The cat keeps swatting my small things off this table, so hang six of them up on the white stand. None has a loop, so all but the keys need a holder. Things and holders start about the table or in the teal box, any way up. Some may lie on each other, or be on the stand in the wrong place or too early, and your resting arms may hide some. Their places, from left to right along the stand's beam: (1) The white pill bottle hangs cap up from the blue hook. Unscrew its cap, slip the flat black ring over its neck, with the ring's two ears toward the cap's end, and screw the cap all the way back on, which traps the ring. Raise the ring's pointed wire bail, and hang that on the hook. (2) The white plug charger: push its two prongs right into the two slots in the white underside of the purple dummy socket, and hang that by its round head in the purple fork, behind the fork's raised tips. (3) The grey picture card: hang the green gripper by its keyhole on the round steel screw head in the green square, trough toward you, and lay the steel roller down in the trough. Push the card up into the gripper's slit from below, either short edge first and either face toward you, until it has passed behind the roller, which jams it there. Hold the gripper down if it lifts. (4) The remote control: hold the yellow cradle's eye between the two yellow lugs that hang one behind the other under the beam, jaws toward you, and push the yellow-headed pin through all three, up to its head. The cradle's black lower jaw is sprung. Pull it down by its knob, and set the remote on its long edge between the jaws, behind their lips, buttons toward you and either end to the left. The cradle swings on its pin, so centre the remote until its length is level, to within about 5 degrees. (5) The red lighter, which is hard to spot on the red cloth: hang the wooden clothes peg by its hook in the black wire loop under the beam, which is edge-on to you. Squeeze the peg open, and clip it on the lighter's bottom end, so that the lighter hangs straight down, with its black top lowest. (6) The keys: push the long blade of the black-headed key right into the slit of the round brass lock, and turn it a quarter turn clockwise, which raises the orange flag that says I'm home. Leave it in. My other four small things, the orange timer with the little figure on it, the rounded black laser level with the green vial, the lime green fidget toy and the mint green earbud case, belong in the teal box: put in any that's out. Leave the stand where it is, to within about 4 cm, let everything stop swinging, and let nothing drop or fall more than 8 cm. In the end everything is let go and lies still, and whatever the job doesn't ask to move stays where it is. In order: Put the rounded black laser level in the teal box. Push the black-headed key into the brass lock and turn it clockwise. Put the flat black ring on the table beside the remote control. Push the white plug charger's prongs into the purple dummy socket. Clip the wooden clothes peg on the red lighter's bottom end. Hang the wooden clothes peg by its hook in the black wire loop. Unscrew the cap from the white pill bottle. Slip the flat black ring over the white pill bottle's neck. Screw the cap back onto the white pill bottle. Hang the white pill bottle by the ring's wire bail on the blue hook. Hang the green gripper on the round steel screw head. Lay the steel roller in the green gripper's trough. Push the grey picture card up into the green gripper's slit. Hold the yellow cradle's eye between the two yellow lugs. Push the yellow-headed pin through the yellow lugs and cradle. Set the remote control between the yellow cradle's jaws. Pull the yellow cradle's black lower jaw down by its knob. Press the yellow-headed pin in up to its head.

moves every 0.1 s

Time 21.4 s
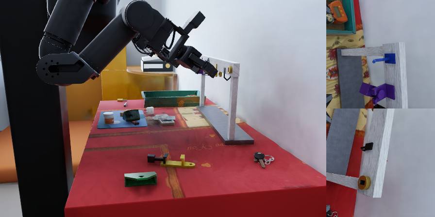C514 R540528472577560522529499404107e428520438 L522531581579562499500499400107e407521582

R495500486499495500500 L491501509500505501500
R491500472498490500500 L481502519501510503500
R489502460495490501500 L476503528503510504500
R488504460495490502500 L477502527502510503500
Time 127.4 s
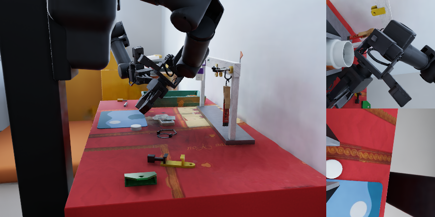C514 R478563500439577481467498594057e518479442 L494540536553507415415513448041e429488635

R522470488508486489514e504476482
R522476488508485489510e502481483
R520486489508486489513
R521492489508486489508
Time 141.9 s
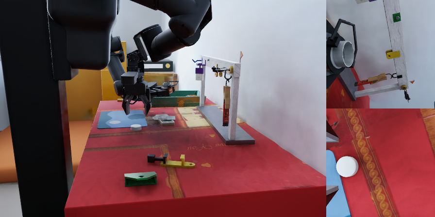C514 R474570504500600501401500514066e516483446 L509552541587495451453519414041e426506620

R495502499
R497501499
R498500500
R498500500
R498500500
R498500500
R498500500
hold
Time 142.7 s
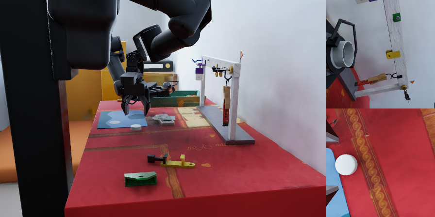C514 R473570503499600501401499513066e516484446 L509552541587495451453519414041e426506620

hold
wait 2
R500510500
R499518499
R499517498
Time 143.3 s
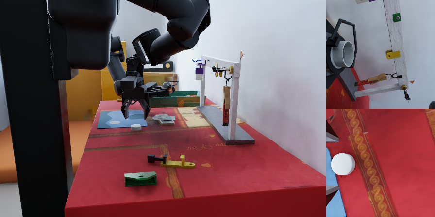C514 R473575503499600501401499513066e515486447 L509552541587495451453519414041e426506620

R499514499
R501512500
R500511499
R500509499
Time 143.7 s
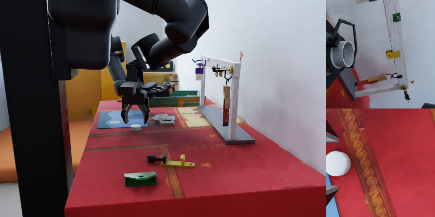C514 R473579503499600501401499513066e514488447 L509552541587495451453519414041e426506620

R500507499
R501506500
R501507500
R501507500
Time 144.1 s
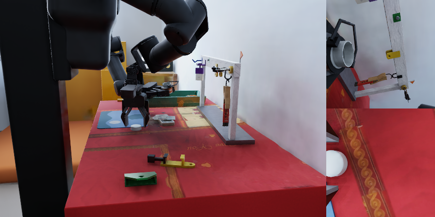C514 R473582503499600501401499513066e514489447 L509552541587495451453519414041e426506620

R500506500
R501503500500499499460
R501502500500499499460
R501501500500500500460
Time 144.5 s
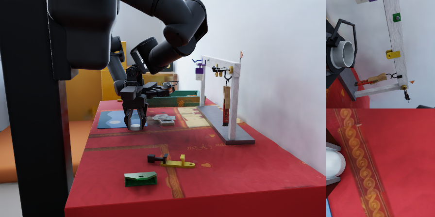C514 R473583503500600501401500512041e513490448 L509552541587495451453519414041e426506620

R501500500500500500460
R501500500500500500460
R501500500500500500460
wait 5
R502487500 L497502488502507501490
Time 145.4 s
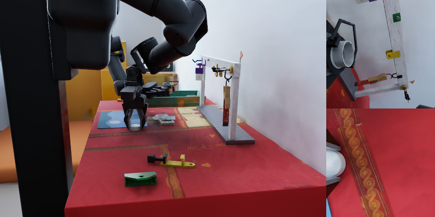C514 R473582503499600500401499512041e514489448 L508553541586496449451520415041e426506620

R502473500 L495504477504514502490
R506465502502499498490 L494503473505515503490
R509464503503498497490 L494503474505515503490
R508476502502498498490 L495501482503510501490
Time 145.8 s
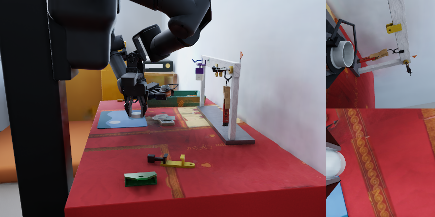C514 R474570503501600502401501511041e516483445 L506554531574503433434523428041e430505622

R513478502504496497490 L497502485503508501490
R519474502506495495490 L494504480504511502490
R521473504507495495490 L495501481503510502490
R520473503507494495490 L496501481503510502490
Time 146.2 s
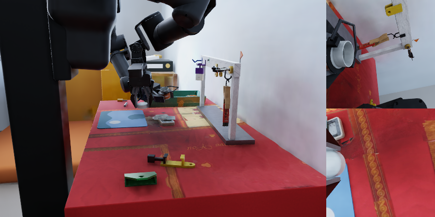C514 R481560504506599510400505504041e518476441 L505556524564509424424525440041e432505622

R522471503507494494490 L494502479503512502490
R521472503507494494490 L496501480503511502490
R520474503507494495490 L496501481503510502490
R518476503506495495490 L496501482503509501490
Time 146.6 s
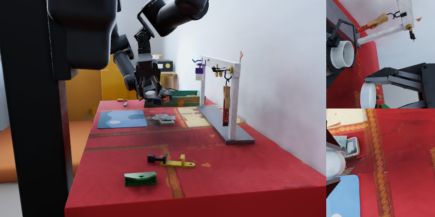C514 R489549505511597520401512496041e519468434 L503557517551515415415525453041e436505622

R517479503505496495490 L496501484502507501490
R513483502504497497490 L496500487501506501490
R509488501503498498490 L497500491501505501490
R507497503502498498490 L497500490501505501490
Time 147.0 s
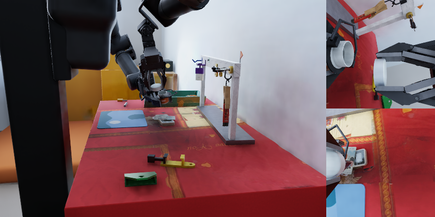C514 R493544506514596526402517492041e519464431 L502558513544518412411525461041e438506621

R506503504 L496500488501506501490e501504496
R504504503501499499490 L497500489501505501490
R503504502 L499500492501503501490
R502504502 L498500492501504501490
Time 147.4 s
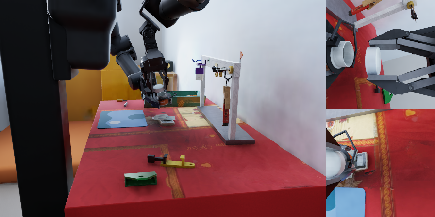C514 R495545507515595527402518491041e518464430 L501559510538520410409524468041e439507619

R502503502501500500490 L498499492501504500490
R502503502 L497500492501504500490
R502503501501499500490 L496500492501504501490
R501502501 L498500494
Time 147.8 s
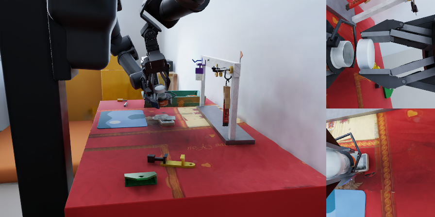C514 R497546508515595529402519491041e518465430 L501559508533522408407525472041e441507619

L498499496
L498499498
L498500498
L498500498
L498500498
L498500498
L498500498
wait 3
R501503501
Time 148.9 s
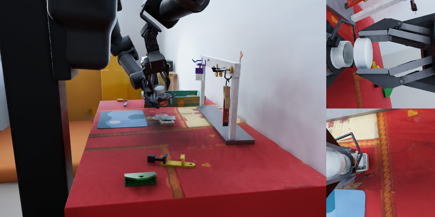C514 R497546508515595529402519490041e518465430 L500559507533522408407524473041e441507619

R501505502501499500490
R501505501
R501505500501500500490
R502506501
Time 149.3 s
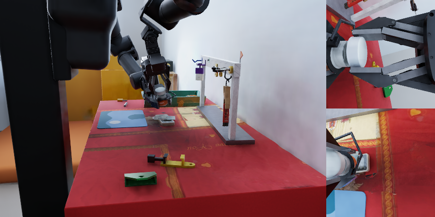C514 R497548509515594531402519490041e518467429 L500559507533522408407524473041e441507619

R501506500
R501506500
R501505501
R501505501
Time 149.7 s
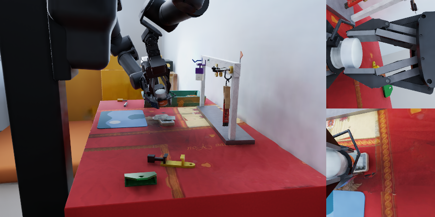C514 R497550509515594531402519490041e517468430 L500559507533522408407524473041e441507619

R501505501
R502506502
R501506502
R502506502
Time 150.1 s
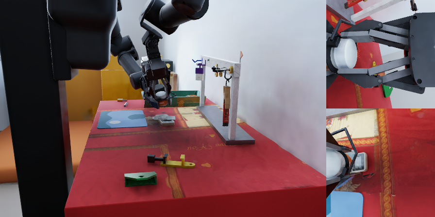C514 R498552509515594530402519490041e517469430 L500559507533522408407524473041e441507619

R501504502
R501502501
L500497499
L500497499
L500498499
L500498499
L500497499
L500497499
R501501501504517505490 L500498499
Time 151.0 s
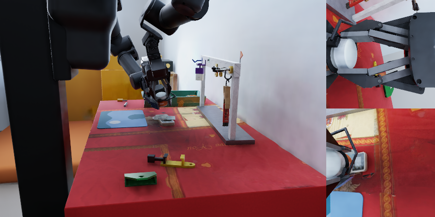C514 R498553510515594530402519490041e517469430 L500560507533523408407524473041e441507619

R501501501507535511490 L500498499
R501501500507541514490
R501501500507541513490
R501501500507540513490
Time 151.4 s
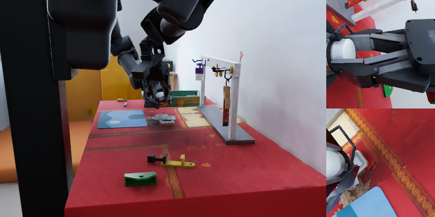C514 R498553510516594531414498551041e509476419 L500559507533522408407524473041e441507619

R501501500507540513490
R501500500507541513490
R501500500507541513490
R501501500506530510490
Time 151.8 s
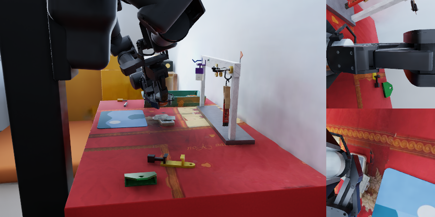C514 R498553510516594531457478588041e499482411 L500559507533522408407524473041e441507619

R501501500504520507490e483513492
R501500500503517505490e486512494
R501500501503517505490
R501500500503517505490
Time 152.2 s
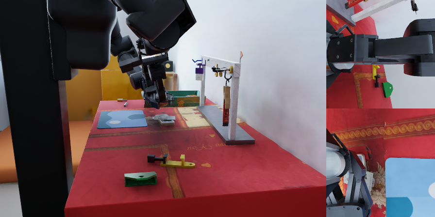C514 R498553510516594531483472594041e494487408 L500559507533522408407524473041e441507619

R501500500503517506490
R501500500503517506490
R501500500503517505490
R501501500503517505490
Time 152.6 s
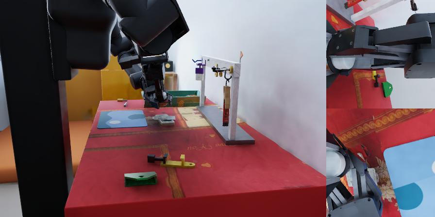C514 R498553510516594531509468594041e490489408 L500559507532522408407524473041e441507619

R501501500503517505490
R500500500500500500490
R500500500500500500490
R501500500501504501490
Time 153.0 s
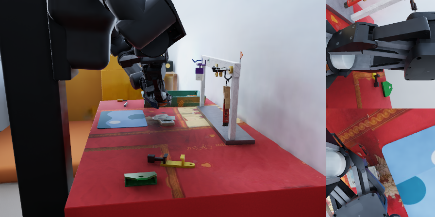C514 R497553510515594531518467593041e489491408 L500559507532522408407524473041e441507619

hold
hold
R501500500500500500514
R501500500500500500512
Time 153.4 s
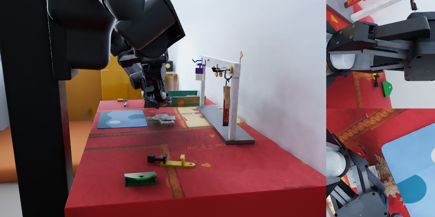C514 R497553510515594531519466592045e488491408 L500559507532522408407524473041e441507619

R501500500500500500510
hold
hold
hold
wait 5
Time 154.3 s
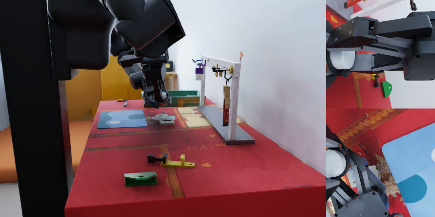C514 R498553510515594531519466592051e489491407 L500559507532522408407524473041e441507619

R498491497499492497500
R497482494497484495500
R498479489496482494500
R501478487497483494500
